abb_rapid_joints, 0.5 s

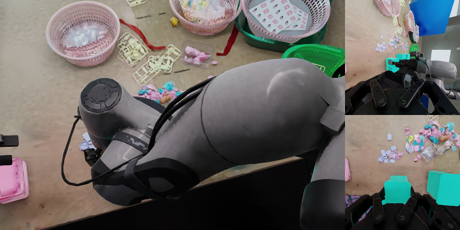R joints 29 11 14 -137 -3 150 43, 373 51 94, 2 4 -100, 1 -100 -4, 74. L joints 43 -7 -20 -143 -55 95 50, 395 244 257, 0 -87 -50, 0 -50 87, 88. Camera 67 -2 955, 41 -12 -90, -27 -96 0
T_ROB_R: MoveAbsJ [28.5,11.4,14.2,-136.8,-2.6,150.1,43.5], vmax, fine, tool0;
T_ROB_R: g_MoveTo 73.6;
T_ROB_L: MoveAbsJ [42.7,-7.4,-19.6,-143.1,-54.8,95.4,50.3], vmax, fine, tool0;
T_ROB_L: g_MoveTo 88.1;

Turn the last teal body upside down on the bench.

T_ROB_R: MoveAbsJ [29.0,13.8,12.9,-135.2,-5.5,148.3,45.2], vmax, fine, tool0;
T_ROB_R: g_MoveTo 33.6;
T_ROB_L: MoveAbsJ [42.7,-7.4,-19.6,-143.1,-54.8,95.3,50.3], vmax, fine, tool0;
T_ROB_L: g_MoveTo 88.4;
